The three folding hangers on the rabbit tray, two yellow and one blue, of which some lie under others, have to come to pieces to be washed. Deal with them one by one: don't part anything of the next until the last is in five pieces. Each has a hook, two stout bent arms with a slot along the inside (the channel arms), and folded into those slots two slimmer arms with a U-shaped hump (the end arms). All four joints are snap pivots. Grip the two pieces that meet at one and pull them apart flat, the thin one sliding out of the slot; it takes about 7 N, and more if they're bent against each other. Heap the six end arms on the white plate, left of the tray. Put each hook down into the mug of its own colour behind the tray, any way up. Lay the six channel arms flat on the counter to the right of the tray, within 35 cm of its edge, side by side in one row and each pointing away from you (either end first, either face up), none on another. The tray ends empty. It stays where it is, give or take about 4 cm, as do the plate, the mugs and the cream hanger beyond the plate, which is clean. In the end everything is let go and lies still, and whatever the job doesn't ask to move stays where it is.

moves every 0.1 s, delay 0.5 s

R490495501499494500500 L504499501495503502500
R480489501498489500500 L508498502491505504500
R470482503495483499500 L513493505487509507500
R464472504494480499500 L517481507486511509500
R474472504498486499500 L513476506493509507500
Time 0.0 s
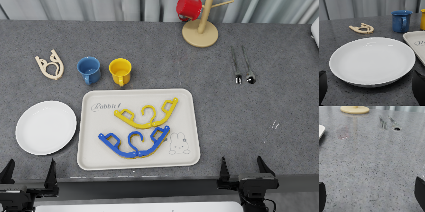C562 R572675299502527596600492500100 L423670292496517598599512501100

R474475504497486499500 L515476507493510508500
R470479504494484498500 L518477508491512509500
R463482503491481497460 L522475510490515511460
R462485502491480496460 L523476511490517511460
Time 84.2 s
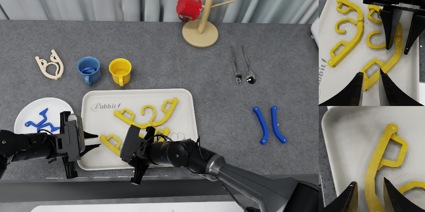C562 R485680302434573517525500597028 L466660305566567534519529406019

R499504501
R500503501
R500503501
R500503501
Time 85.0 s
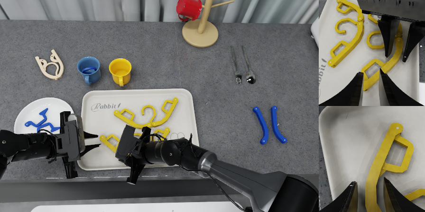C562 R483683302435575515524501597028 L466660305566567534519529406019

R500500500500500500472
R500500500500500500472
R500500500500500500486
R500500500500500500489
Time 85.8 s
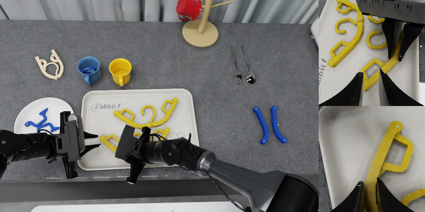C562 R483683302436575515524501597013 L466660305566567534519529406019

R506477497501491499490
R512478494503484499490
R516484494505479499490 L502501500500501500500
R517488494505477500490 L505501500500502500500
R516489493505476500490 L513503500499506500500
R515490492504476500490 L520505501497509500500
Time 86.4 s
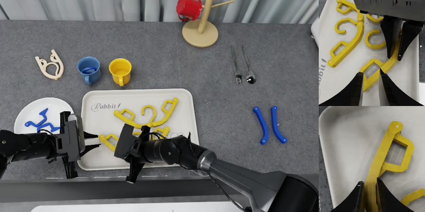C562 R483681302436576514523501597013 L466660305566567534519529406019

R513490491503478500490 L522508501496509501500
R511491490502482501490 L520508500496508501500
R509493491500486501490 L516507500497506500500
R507494491499489501490 L512507500497504500500
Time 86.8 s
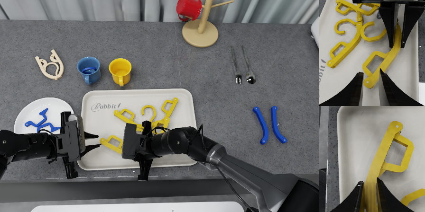C562 R488677301436577504501495600013 L467660305566567533518529406019

R505494491498490501490 L510506500498503500500
R505495490498491501490 L509505501498503500500
R504496491497493501490 L507503501
R504497492497494501490 L507503501499502500500
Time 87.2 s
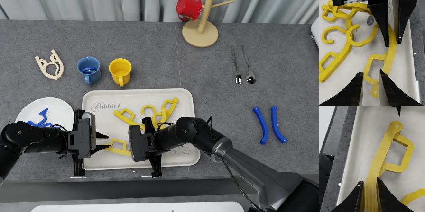C562 R492675301437578495479489597012 L473662305568569524509525404019

R504497492497494501490 L507504500499502500500
R504498491497493501490 L507505500498502500500
R503498491497495501490 L505503501
R502499492496496501490 L504501500
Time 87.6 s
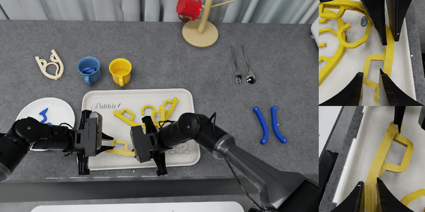C562 R493674301438578491470487594012 L476664305569570519505521402019

R501499492496498501490 L503499500
R501499492495498501490 L502499499
R500499492495498501490 L502499500
R500499493496499501490 L502499500
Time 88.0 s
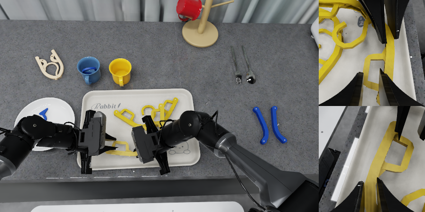C562 R495673301438578489465485593012 L478666305569571516503519402019

R499499495497500501490 L502499500
R499499498
hold
hold
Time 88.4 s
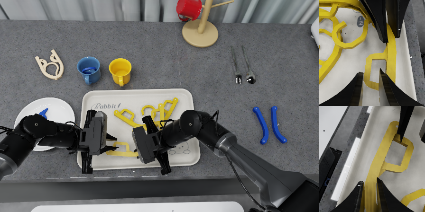C562 R495673300439578488464486592012 L478666305569571515502518402019

hold
hold
L504504500499502501500
L509509500497504501500
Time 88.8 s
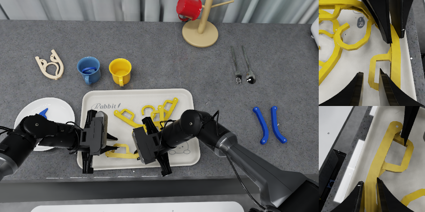C562 R495673299438577486463488592012 L478666305569571515503519402019

L510511501497504501500
L509510501497504501500
L508508501497503501500
L508507500497503501500
L505504500
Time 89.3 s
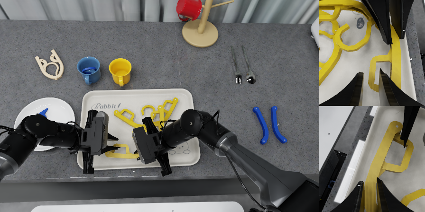C562 R495673299438577485463488592012 L479667305569571514502518402019

L502502499
hold
hold
L500499499500501500480
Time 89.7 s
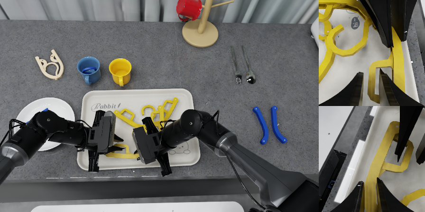C562 R495673299438577485463488592012 L482670306568572508498514401019

L500499499500501500480
L500499499500501500493
L500499499500500500494
L500499499500500500494
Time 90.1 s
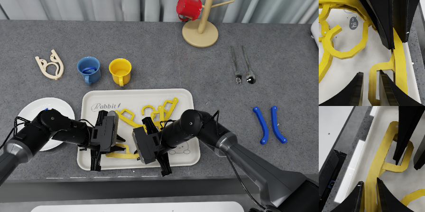C562 R495673299438577485463488592012 L483672306568573507497513401019

R503503494499497499490 L497500503502500501494
R506506490498495497490 L495501507504499502494
R509509485497494496490 L492501510505499503493
R511511481495492495490 L490502514507498504493
R514513477494490494490 L488502517508497504493
R517515473493488493490 L485502521510497505493
R516514475494489493490 L474501521508492504493
R512512481496492494490 L467498519506487502493
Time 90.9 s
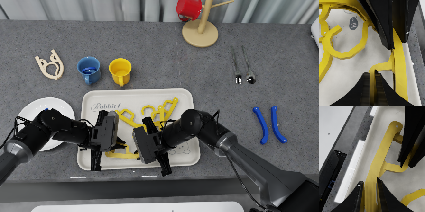C562 R495673299438577485463488592012 L483672306568573507496513401007

R506505492500495497490 L460497512502484499493
R504503495502496499490 L456498509501482498493
R504502495502496499490 L465498507500485498493
R505500494506493499490 L466498506500484498493
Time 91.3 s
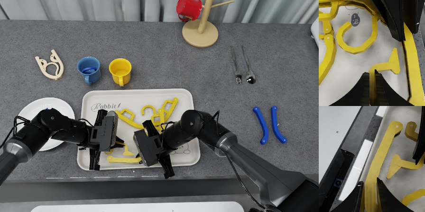C562 R497675295442578479458493590012 L481672309566574511497517402007

R506498494510490500490 L462498506500482498493
R505498494510490500490 L467499504500484498493
R505498495511490500490 L466499505499483497493
R505498496512489500490 L462499506499481497493
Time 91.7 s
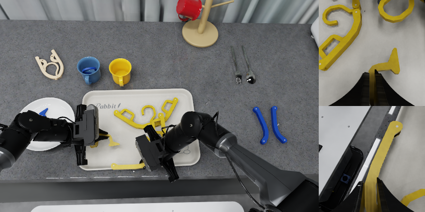C562 R499676293445580476454495589012 L469671313563574525514520403007

R505498497511491500490 L468500505499484497493
R504499497510492500490 L466500505499483497493
R504499498510492500490 L462499505499482496493
R503500498508494500490 L468500504499484496493
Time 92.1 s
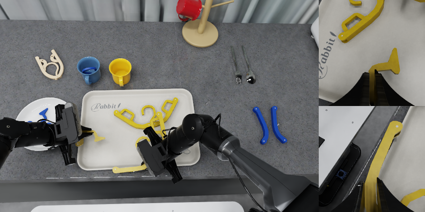C562 R501675292446581477447488584012 L458670315559572536530521407007

R503500499508494500490 L467500504499484496493
R503500499507495500490 L464500504500482496493
R502500500506496500490 L469500504500485496493
R501501500505497500490 L469506505497485495493
